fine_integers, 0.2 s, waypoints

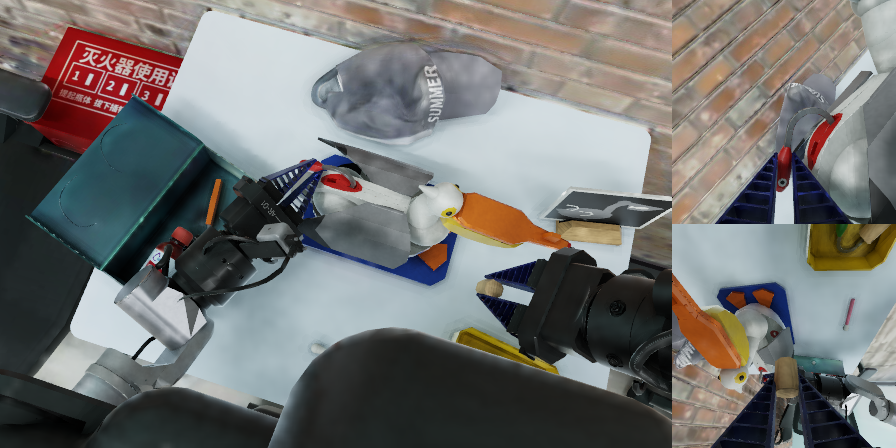R 275 -110 210, 16 50 -85, -98 16 -9, 22. L 388 146 124, 89 -46 1, -34 -67 -66, 16. Camera 128 35 872, 25 8 -97, 29 -96 0
27472,-11006,21025,-17315,19925,3911,2212,38778,14599,12448,-17366,11853,-21001,1581

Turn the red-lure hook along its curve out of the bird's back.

27470,-11007,21021,-17313,19923,3903,0,38406,13918,12250,-17336,11994,-21084,0
